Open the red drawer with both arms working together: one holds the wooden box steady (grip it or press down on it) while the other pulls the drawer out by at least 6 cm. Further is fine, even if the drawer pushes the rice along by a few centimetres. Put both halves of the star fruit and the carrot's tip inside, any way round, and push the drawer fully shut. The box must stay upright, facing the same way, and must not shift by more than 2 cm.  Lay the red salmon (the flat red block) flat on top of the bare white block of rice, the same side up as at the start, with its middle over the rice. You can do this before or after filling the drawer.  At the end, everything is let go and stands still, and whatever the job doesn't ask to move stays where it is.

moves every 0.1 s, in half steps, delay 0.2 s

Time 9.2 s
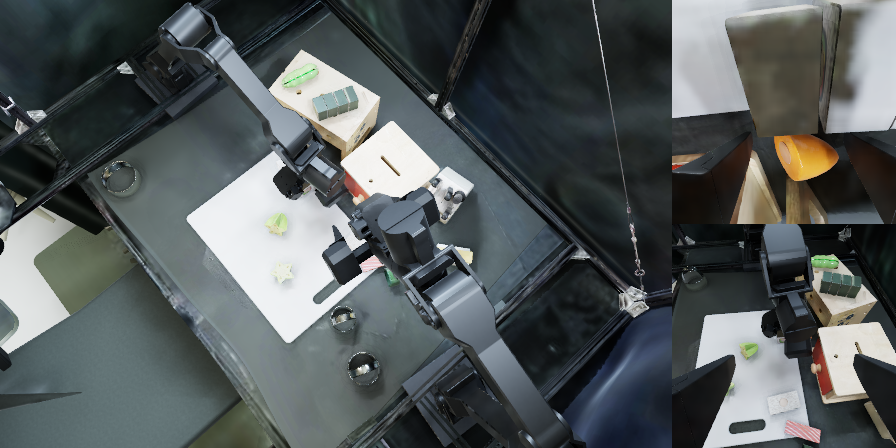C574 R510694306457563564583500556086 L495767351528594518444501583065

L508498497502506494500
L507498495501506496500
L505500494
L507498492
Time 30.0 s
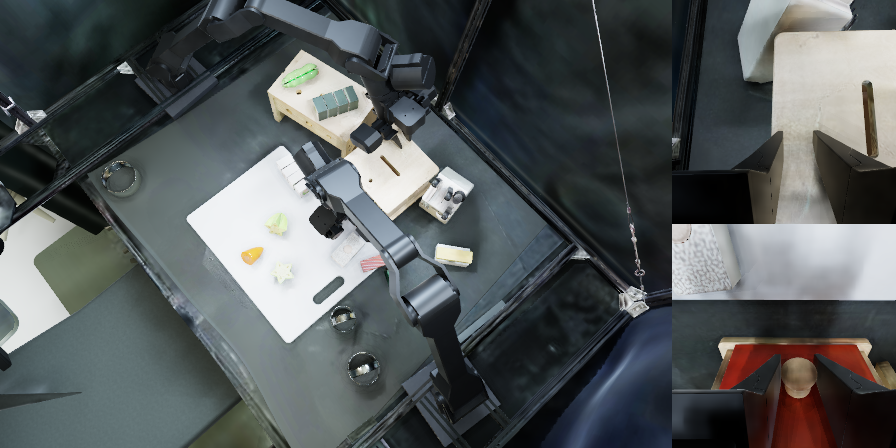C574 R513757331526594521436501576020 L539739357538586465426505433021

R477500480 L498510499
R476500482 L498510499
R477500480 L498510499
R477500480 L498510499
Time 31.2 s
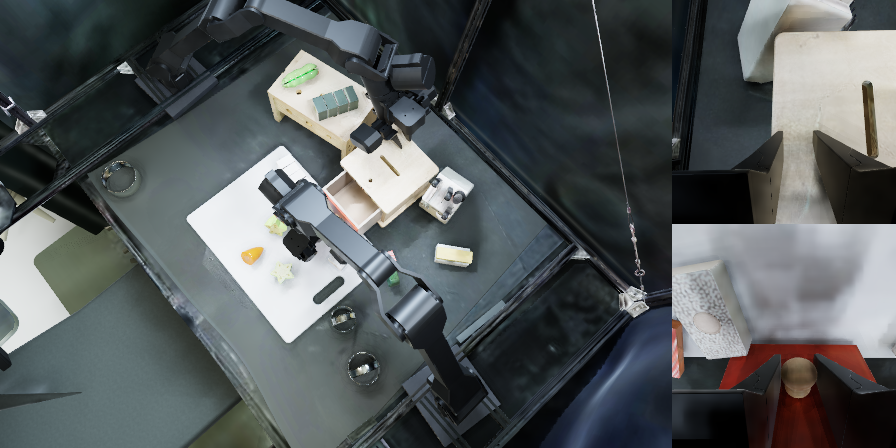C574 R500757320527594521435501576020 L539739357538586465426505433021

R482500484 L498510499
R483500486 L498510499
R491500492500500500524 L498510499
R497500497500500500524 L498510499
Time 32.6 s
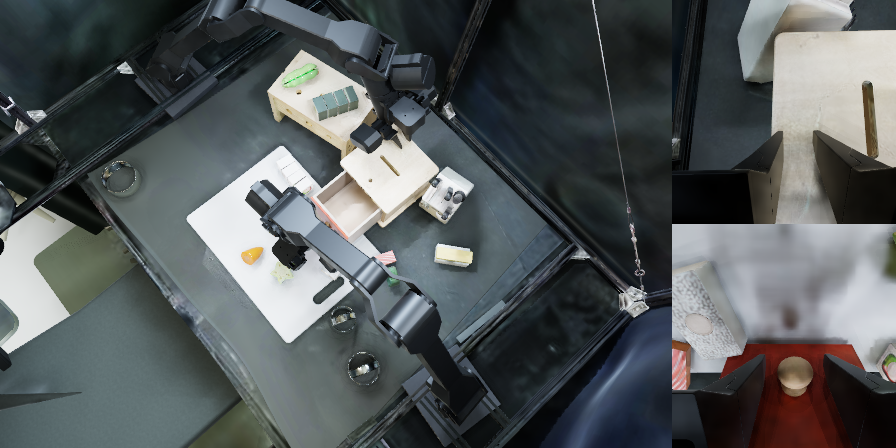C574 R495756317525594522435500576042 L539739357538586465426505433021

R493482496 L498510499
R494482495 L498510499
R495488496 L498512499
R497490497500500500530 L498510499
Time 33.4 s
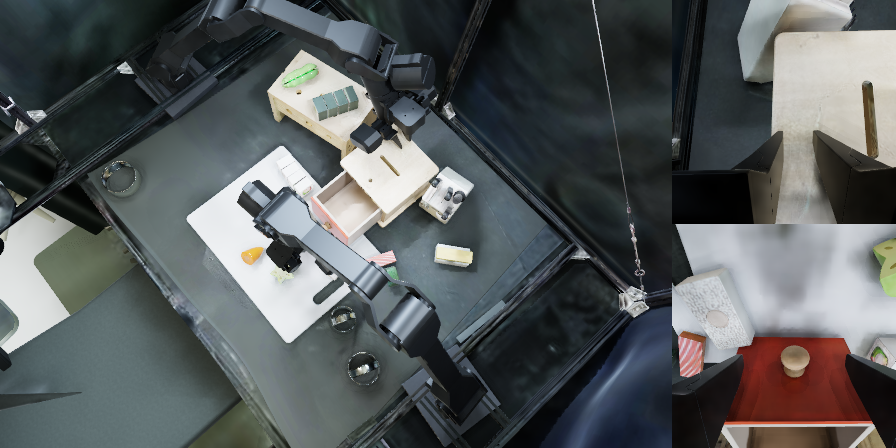C574 R493750315526594522435500576074 L539739357538586465426505433021

R497490497 L498512499
R497490497 L498510499
R497490497 L498510499
R496488499 L498510499
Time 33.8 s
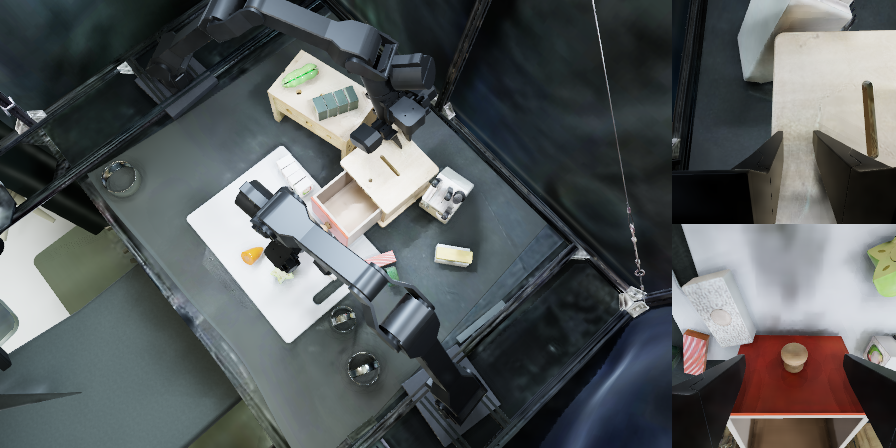C574 R492748314526594522435501576071 L539739357538586465426505433021

R497490497 L498510499
R495490496 L498510499
R495490496 L498510499
R497490497 L498510499
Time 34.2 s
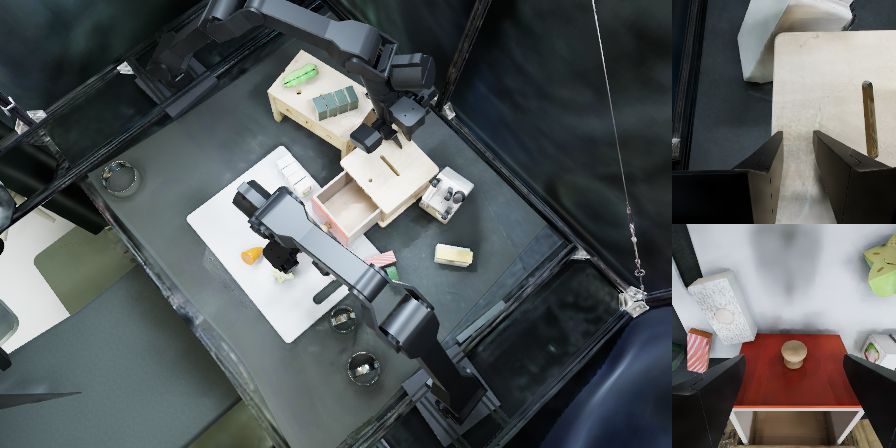C574 R492747313526594522435501576071 L539739357538586465426505433021

R498492499 L498510499
L498510499
L498510499
L498512499
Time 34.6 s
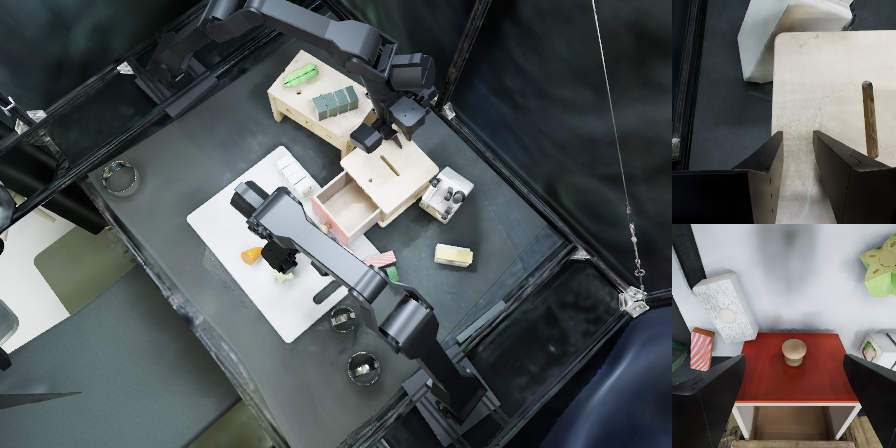C574 R491746313526594522435501576071 L539739357538586465426505433021

L498510499
L498510499
L498510499
L498510499
L498510499
L498510499
L498512499
L498510499
L498510499
L498510499
L498510499
L498510499
L498510499
L498510499
L498510499
L498510499
L498510499
L498510499
L498510499
L498510499
L498510499
L498512499
R493500502499496502500 L498510499
R476500506499484502500 L498510499
R457502513497470503500 L498510499
R440502517497458503500 L498510499
R429500518498452506500 L498510499
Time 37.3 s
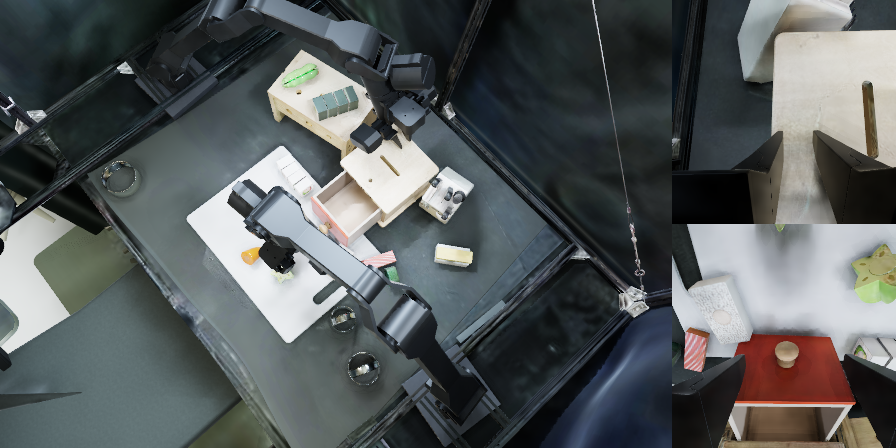C574 R488745314523595523430500571071 L539739357538586465426505433021

R427500516499450504500 L498510499
R432500515500454506500 L498512499
R447500509500462503500 L498510499
R468502506502476501500 L498510499
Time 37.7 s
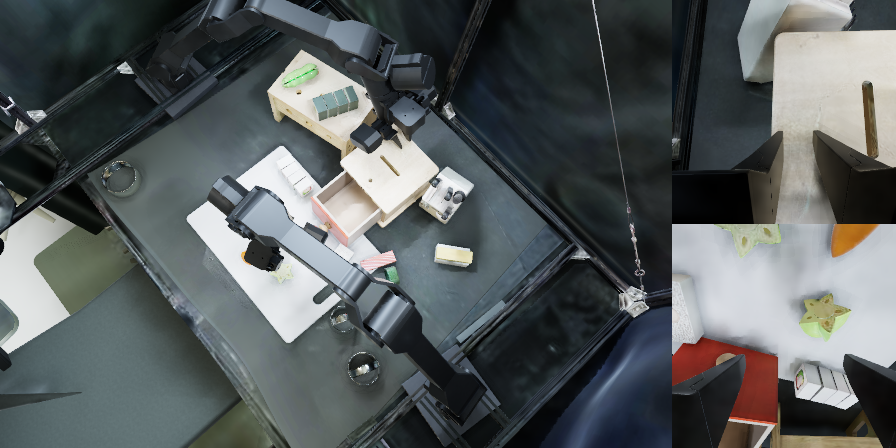C574 R475746317512596526411499545071 L539739357538586465426505433021

R486500504502490501500 L498510499
L498510499
L498510499
L498510499
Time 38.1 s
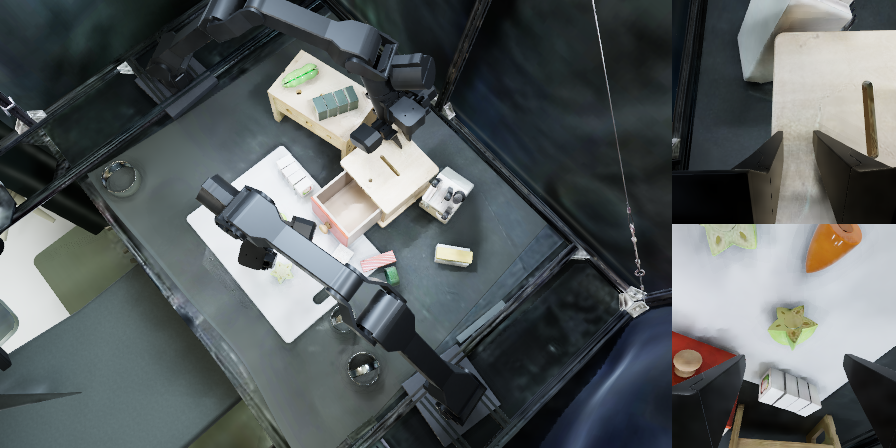C574 R469746318506596528405497532071 L539739357538586465426505433021

L498512499
L498510499
L498510499
L498510499
L498510499
L498510499
R498510499500496497500 L498510499
R497520500498494496500 L498510499
R496526499497492495500 L498510499
R497526500497492495500 L498510499
R496524502497494497500 L498510499
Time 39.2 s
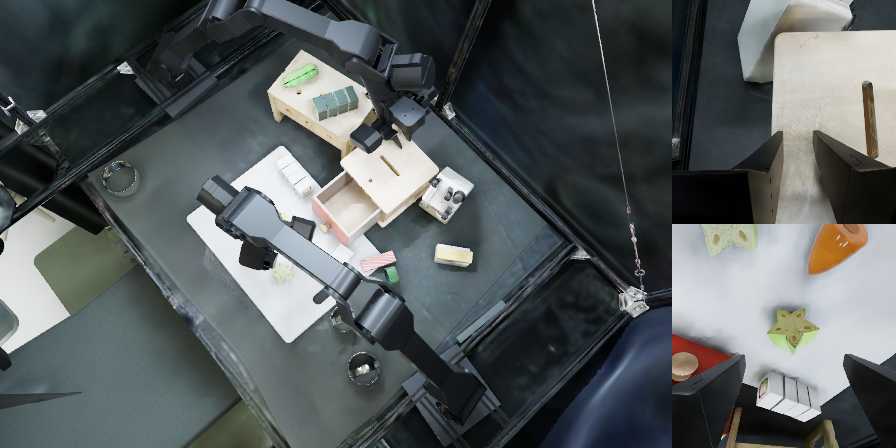C574 R468749318507596527405499530071 L539739357538586465426505433021

R499524504498496499500 L498510499
R500524506 L498510499
R500526506 L498510499
R500524506 L498510499
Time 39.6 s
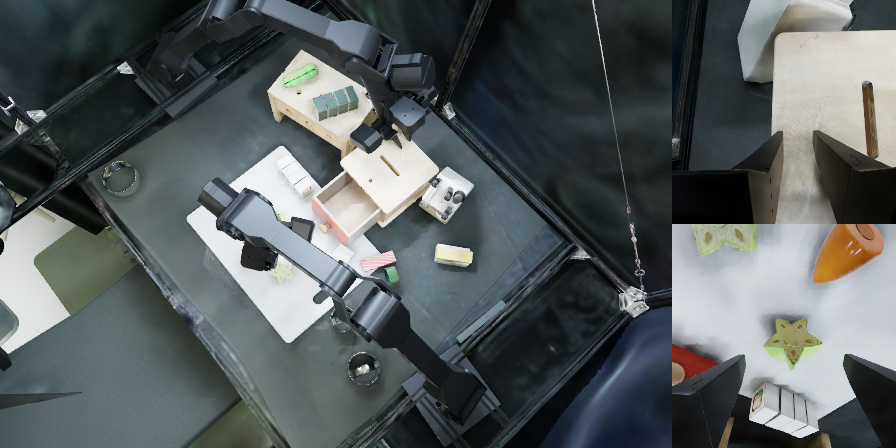C574 R468754318508596526403501526071 L539739357538586465426505433021

R503522505 L498512499
R503520505 L498510499
R502518504 L498510499
R500514503 L498510499
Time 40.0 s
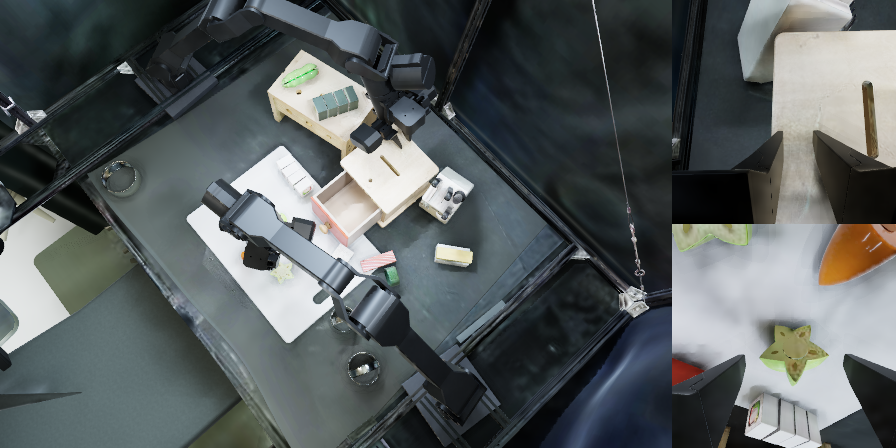C574 R468758320508596526403501526071 L539739357538586465426505433021

R499510502 L498510499
R502506501500498500494 L498510499
R502502501500498500494 L498510499
R500500500500500500488 L498510499
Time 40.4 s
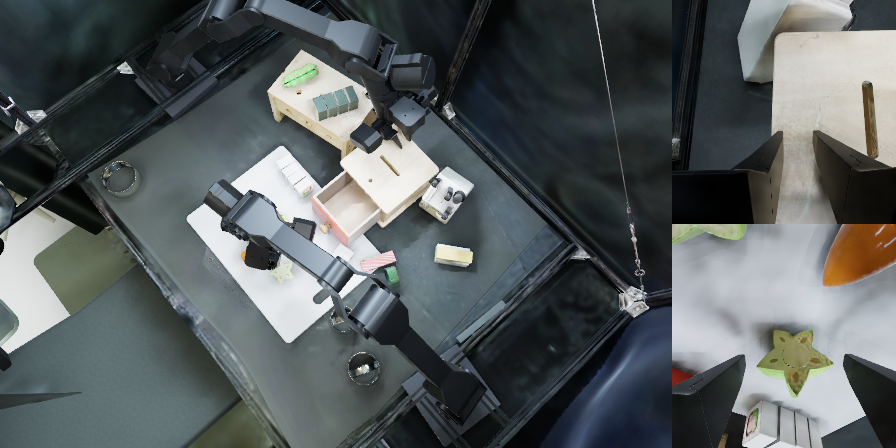C574 R468761320508596526403501526070 L539739357538586465426505433021

R498498499500500500488 L498510499
R500498500500500500488 L498510499
R500500500500500500488 L498510499
R500500500500500500494 L498512499
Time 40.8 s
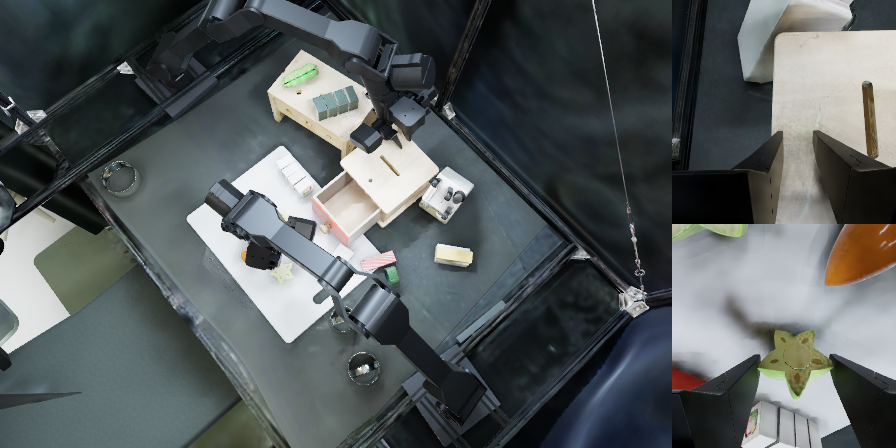C574 R468761320508596526403501525049 L539739357538586465426505433021

R500500500500500500488 L498510499
R500500500500500500488 L498510499
R500500500500500500494 L498510499
R500500500500500500488 L498510499
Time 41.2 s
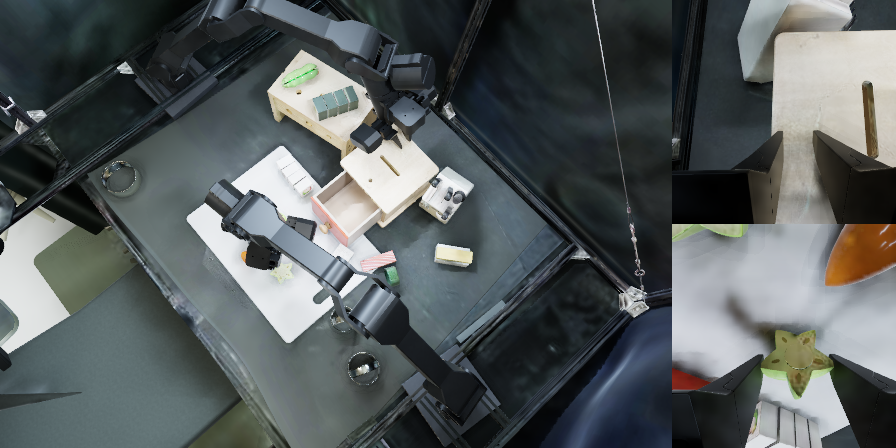C574 R468761320508596526403501525043 L539739357538586465426505433021

R500500500500500500494 L498510499
R500500500500500500494 L498510499
R500480497500502500494 L498510499
R500462494499504502504 L498510499
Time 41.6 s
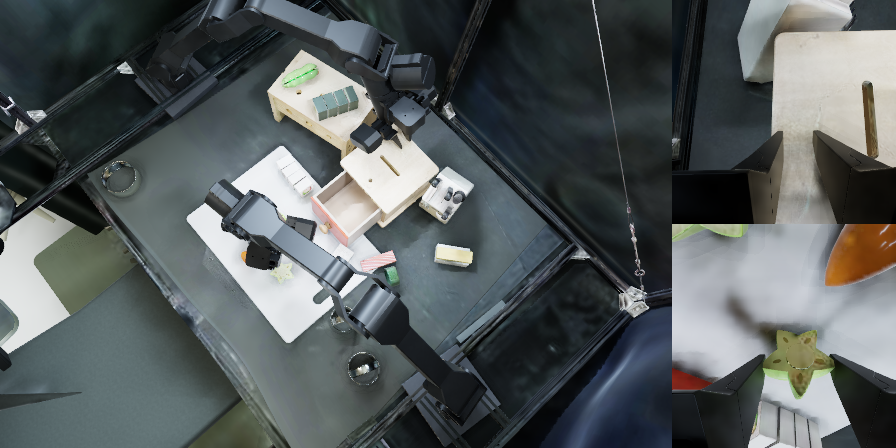C574 R468761320508596526403501525042 L539739357538586465426505433021

R502444494500506503500 L498510499
R511438494500508503500 L498512499
R527440500498518506500 L498510499
R540444506495528509500 L498510499
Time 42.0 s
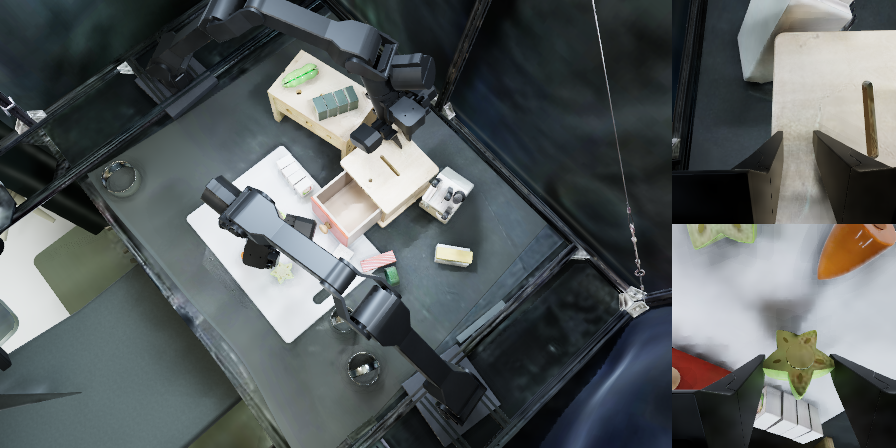C574 R469753319508597525404501528042 L539739357538586465426505433021

R556450512495534512500 L498510499
R563450513495534512500 L498510499
R566452513495534512500 L498510499
R568452514494534510500 L498510499
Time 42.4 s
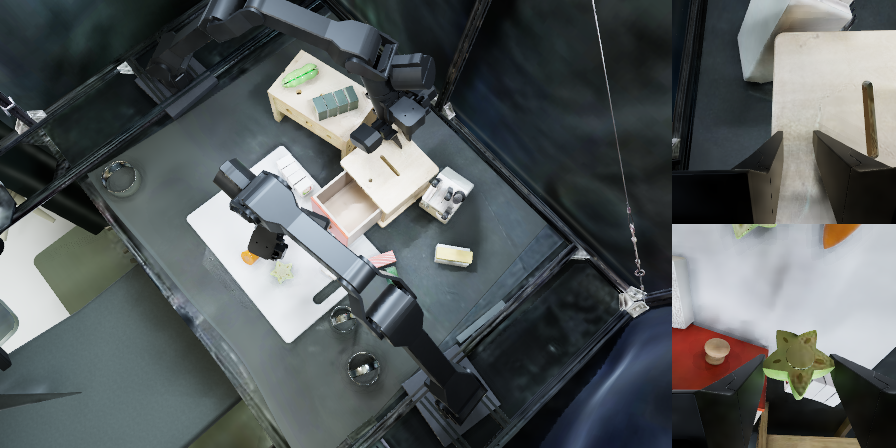C574 R477742321507597521411496546042 L539739357538586465426505433021

R565452514496534510500 L498510499
R562454514496534510500 L498510499
R553462512496530510500 L498510499
R543468508496524507500 L498510499
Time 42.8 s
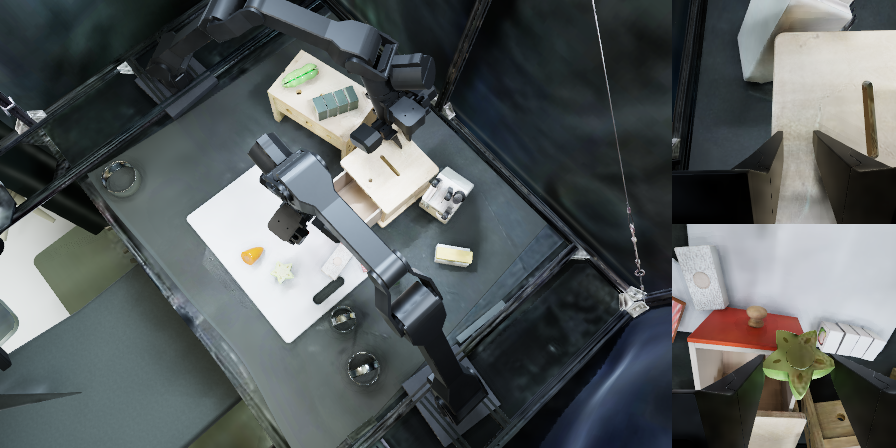C574 R491733324505598517425492566042 L539739357538586465426505433021

R523480504499512504500 L498510499
R507492501 L498510499
L498510499
L498510499
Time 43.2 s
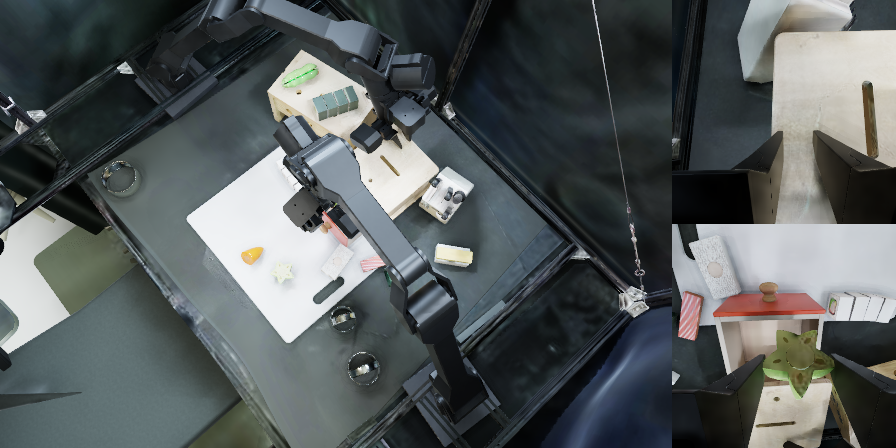C574 R498727325503599515435491576042 L539739357538586465426505433021

L498510499
L498510499
L498510499
L498510499
L498510499
L498510499
R509508502498500496500 L498510499
R517516505497500495500 L498510499
R519520506497502495500 L498510499
R520520507498502493500 L498510499
R519518506498500493500 L498510499
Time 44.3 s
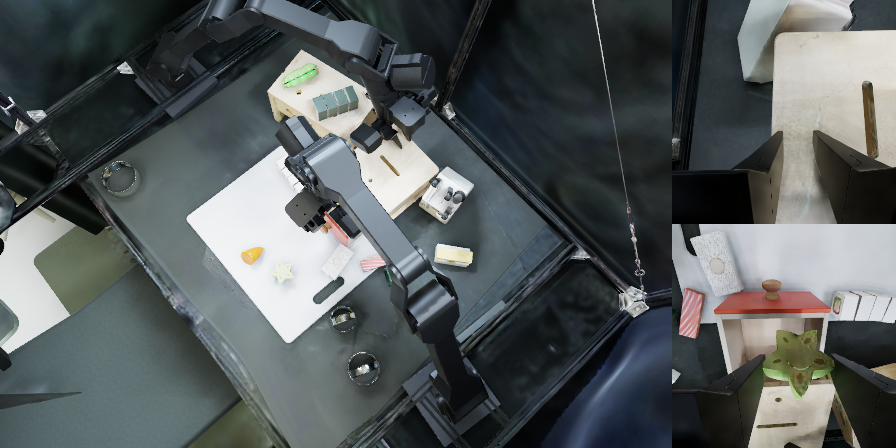C574 R500729326505599514435493576042 L539739357538586465426505433021

R519520506497500492500 L498510499
R517520507498500493500 L498510499
R519522506497500492500 L498510499
R516522506497500495500 L498510499
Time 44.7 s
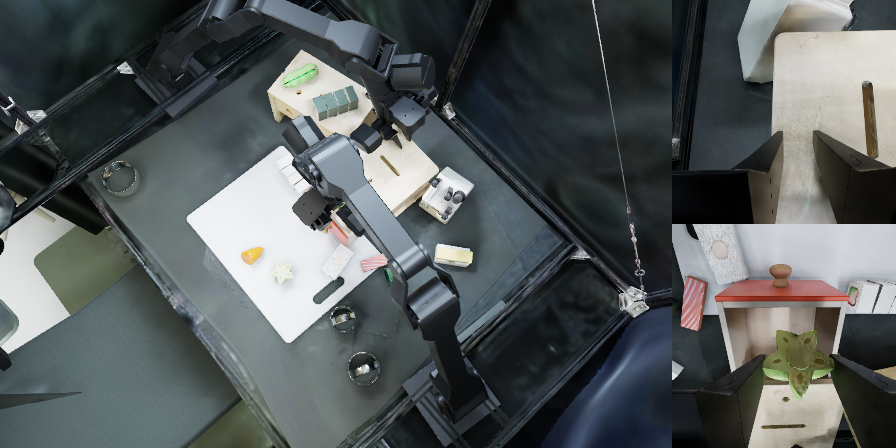C574 R504733327510599512435497576042 L539739357538586465426505433021

R512522505 L498510499
R507526504 L498510499
R506528505 L498510499
R505526504 L498510499
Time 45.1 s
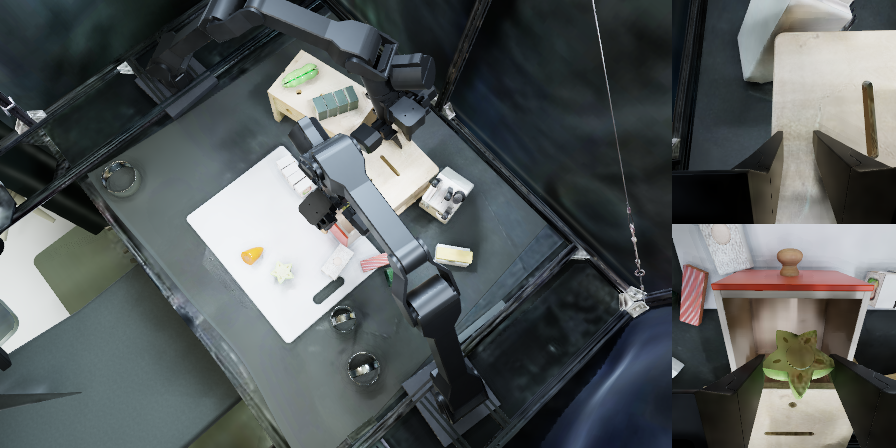C574 R507738328513599510435500576042 L539739357538586465426505433021

R503526503 L498510499
R503526503 L498510499
R503526505 L498510499
R505526507 L498510499
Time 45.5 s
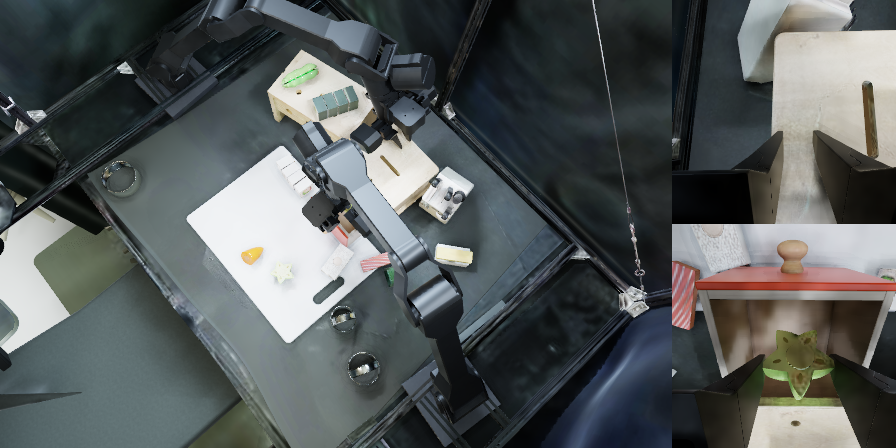C574 R508743328513599510435500576042 L539739357538586465426505433021

R505526507 L498510499
R506528505 L498510499
R508526507 L498510499
R508526507 L498510499
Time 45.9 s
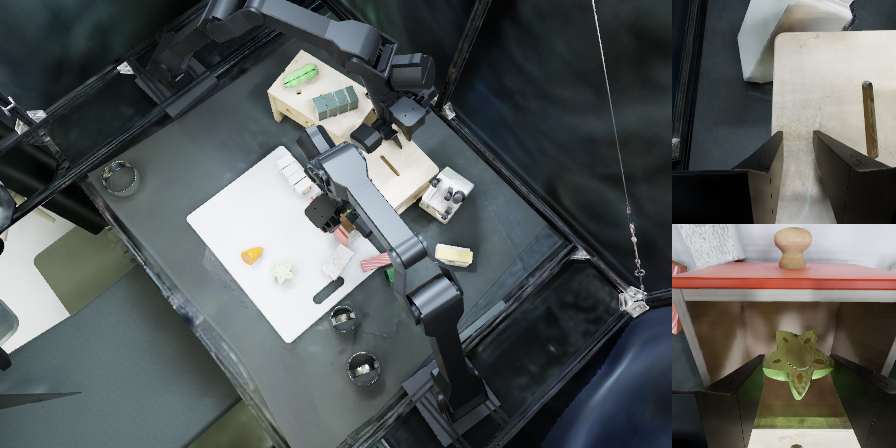C574 R509748329512599510435500576042 L539739357538586465426505433021

R506526508 L498510499
R508526507500500497500 L498510499
R505524507 L498510499
R503518505 L498510499
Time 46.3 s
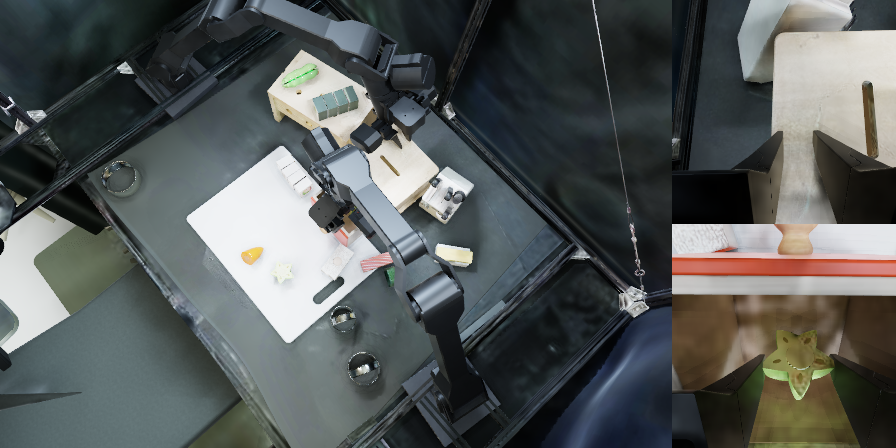C574 R510753331513599510435500576042 L539739357538586465426505433021

R505514504 L498510499
R503508503500500500519 L498510499
R500504500500500500519 L498510499
R500500500500500500512 L498510499
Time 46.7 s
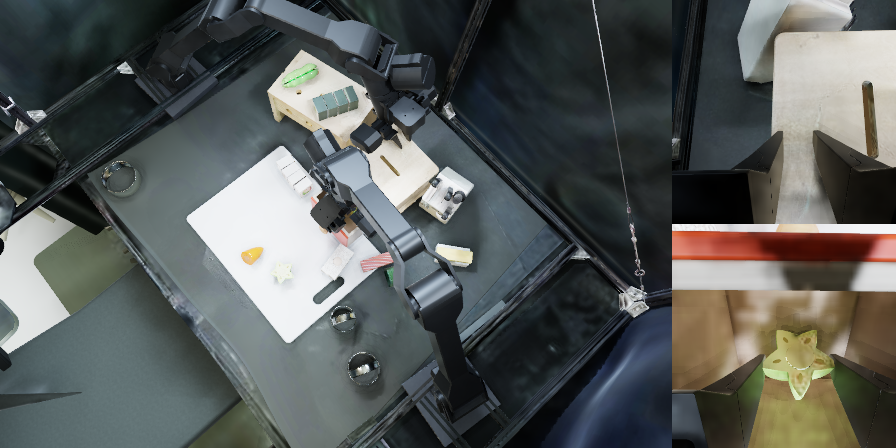C574 R511756332513599510435501576045 L539739357538586465426505433021

L498510499
L498510499
L498510499
L498510499
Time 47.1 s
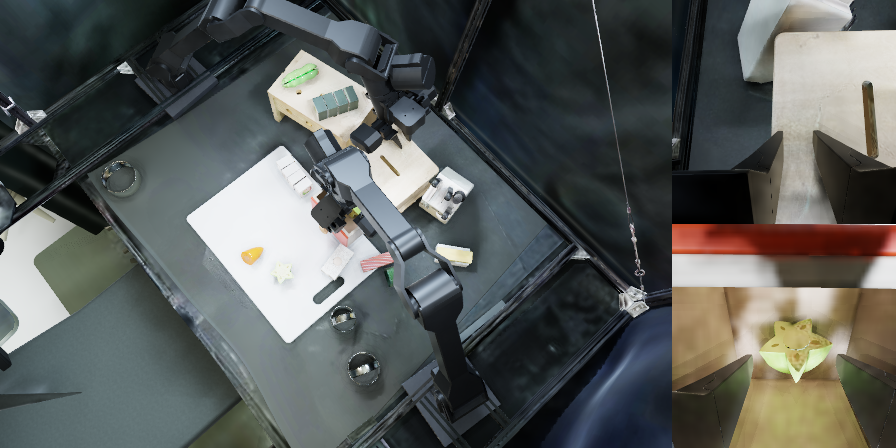C574 R511757332513599510435501576060 L539739357538586465426505433021

L498510499
R497480497 L498510499
R494462495 L498510499
R492446493 L498510499
R492440491 L498510499
R492436491502500504500 L498510499
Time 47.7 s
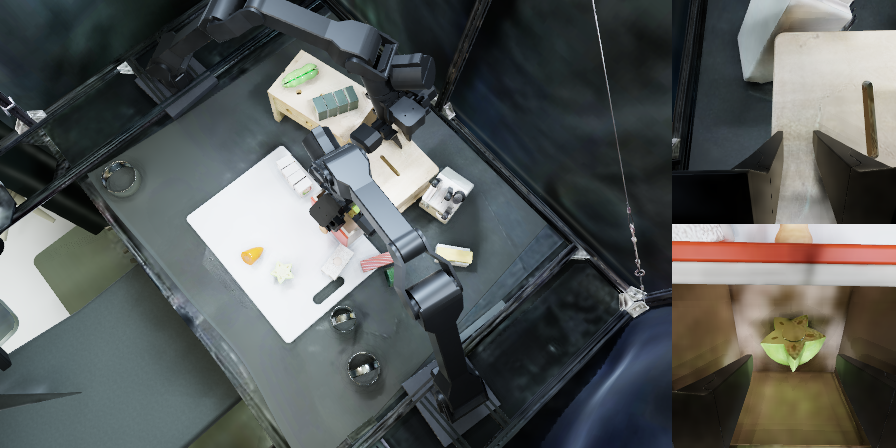C574 R510752331513599510435501576060 L539739357538586465426505433021

R491436489499500507500 L498510499
R492442491498500509500 L498510499
R494448492496500510500 L498510499
R495472496499500507500 L498512499
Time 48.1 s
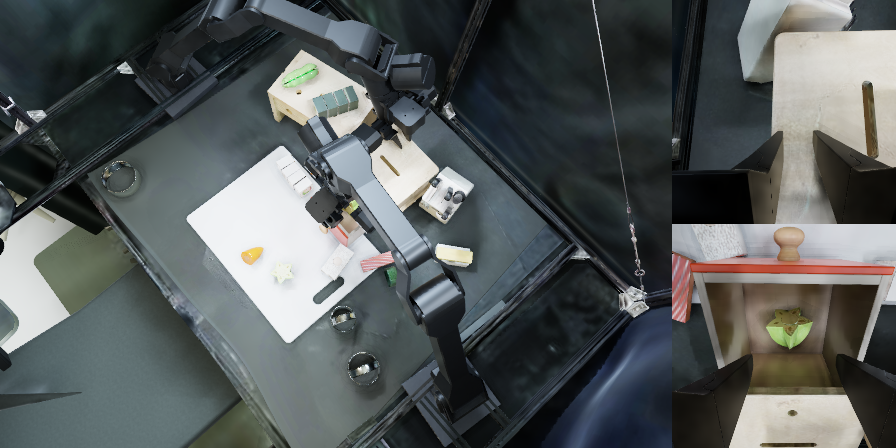C574 R509740330511599510435499576060 L539739357538586465426505433021

R498490499 L498510499
L498510499
L498510499
L498510499
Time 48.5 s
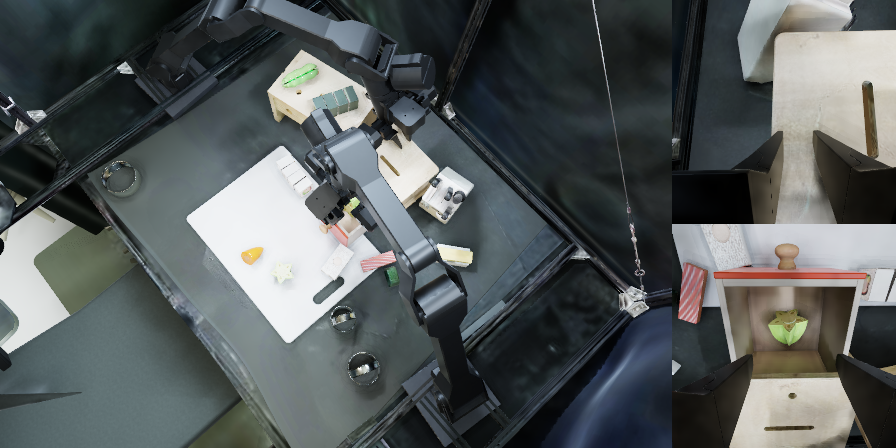C574 R508735329506599509435497576060 L539739357538586465426505433021

L498510499
L498510499
L498510499
R481506489499496502500 L498510499
R432518456495484503500 L498510499
R378534412490472505500 L498510499
R350544371489462506500 L498510499
R358548352486462507500 L498510499
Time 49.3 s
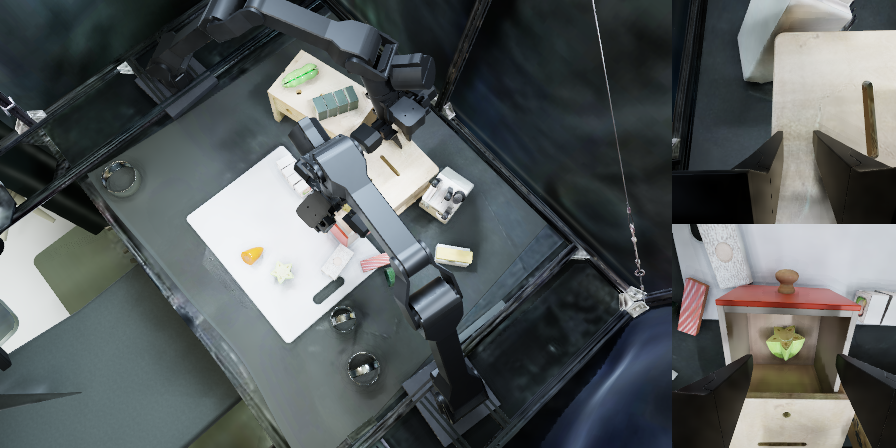C574 R500737323505600508430498571060 L539739357538586465426505433021

R389540363488466505500 L498510499
R433524407492478503500 L498510499
R473510461497492500500 L498510499
R495502493 L498512499
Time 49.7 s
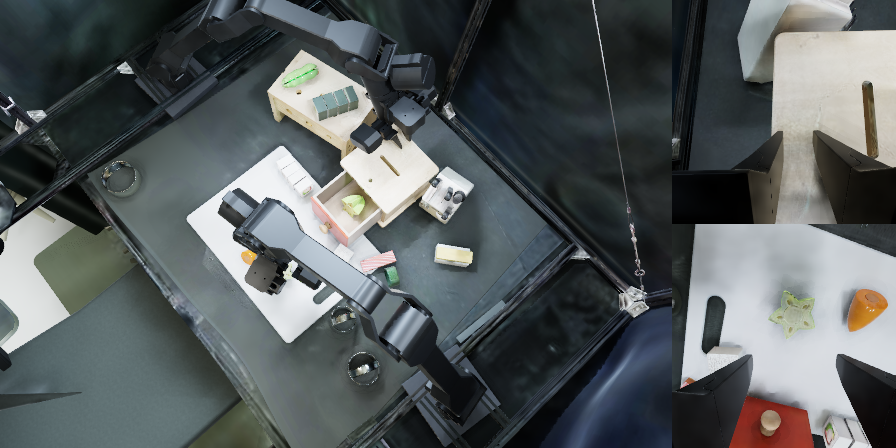C574 R475745297501600500415501552060 L539739357538586465426505433021

L498510499
L498510499
L498510499
L498510499
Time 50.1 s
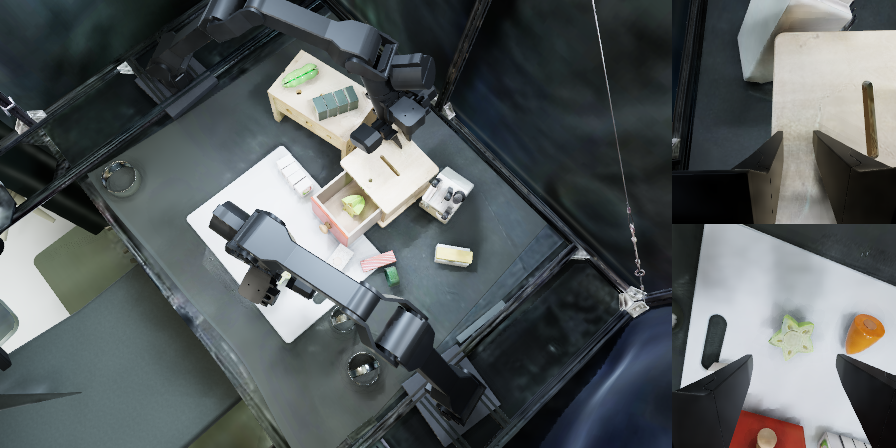C574 R473746294501600499414501551060 L539739357538586465426505433021

L498510499
L498510499
L498510499
R500510500500496500512 L498510499
R500520500502494501512 L498510499
R500526500502492501506 L498510499
R500524500500492500500 L498510499
R500524500 L498510499
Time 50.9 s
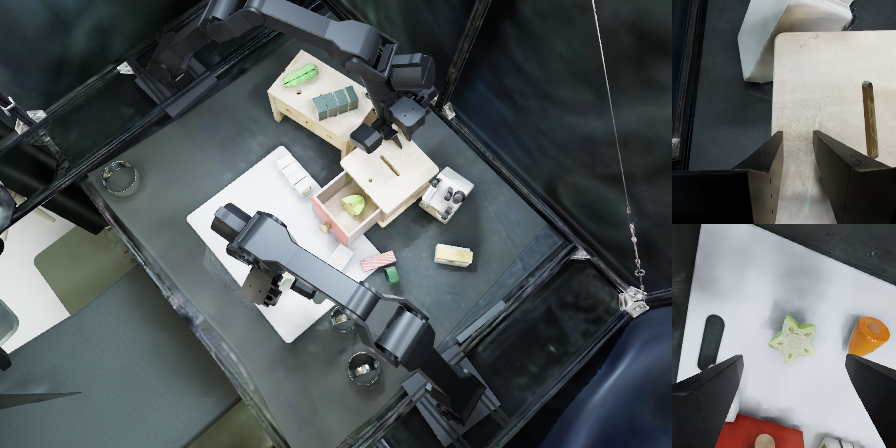C574 R473749294500600499413501549073 L539739357538586465426505433021

R500524500500496500500 L498510499
R499526502 L498510499
R499526502 L498510499
R500526500 L498510499
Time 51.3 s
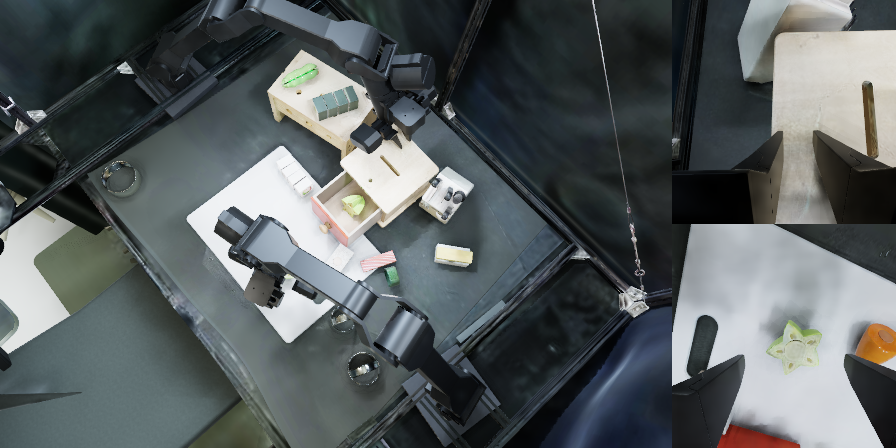C574 R473753294500600499411500546072 L539739357538586465426505433021

R500524500 L498510499
R500520500 L498512499
R499518502 L498510499
R499514502 L498510499
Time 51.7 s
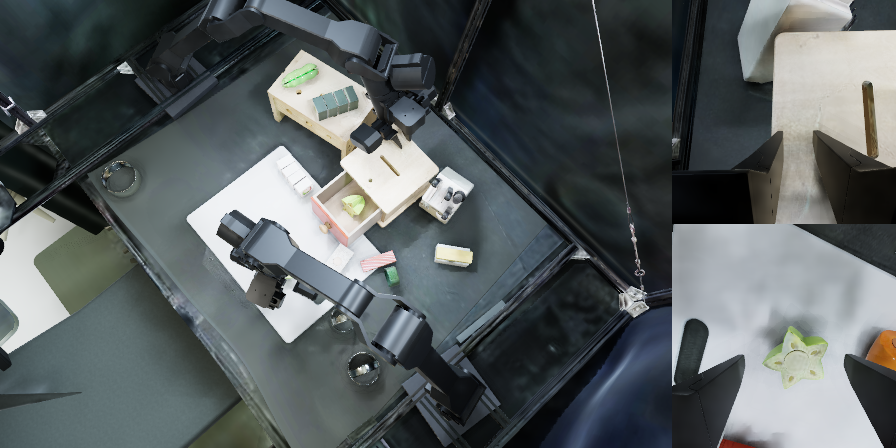C574 R473758294500600499411500545072 L539739357538586465426505433021

R500512500 L498510499
R500506500500500500494 L498510499
R500502500500500500494 L498510499
R499498502502500501488 L498510499
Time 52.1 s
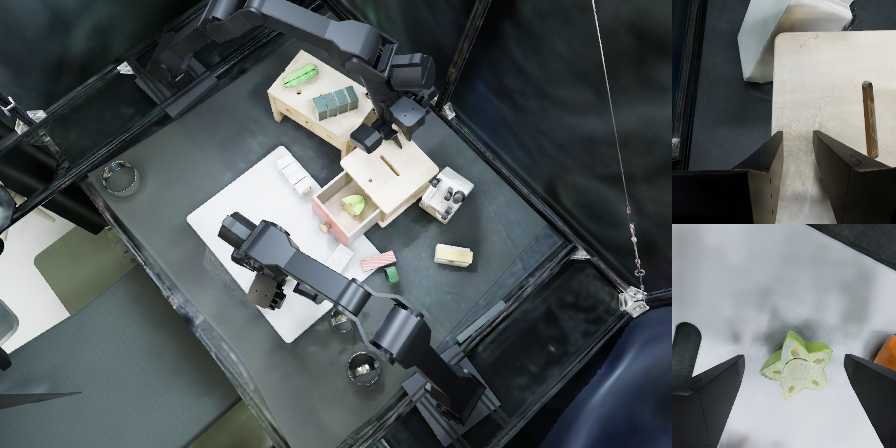C574 R473761294500600499411500545070 L539739357538586465426505433021

R499498502502500501488 L498512499
R500500500500500500488 L498510499
R500500500500500500488 L498510499
R500500500500500500488 L498510499
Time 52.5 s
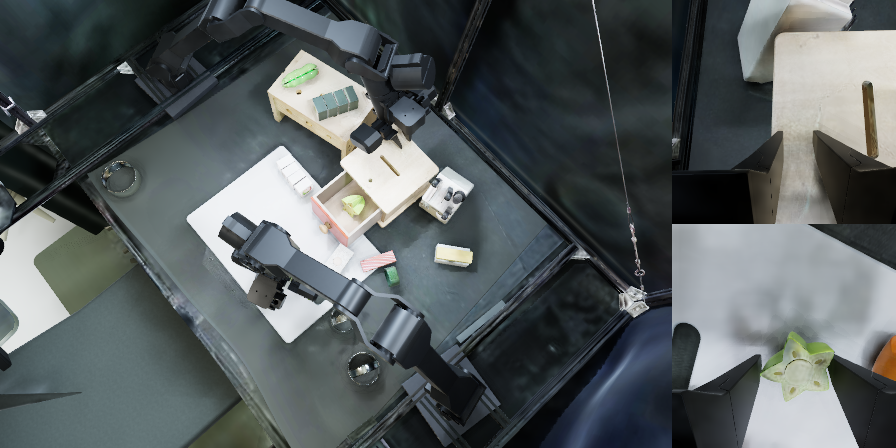C574 R473761294500600500411500545049 L539739357538586465426505433021

R499500502500500500488 L498510499
R500500500500500500488 L498510499
R499500502500500500494 L498510499
R500500500500500500488 L498510499
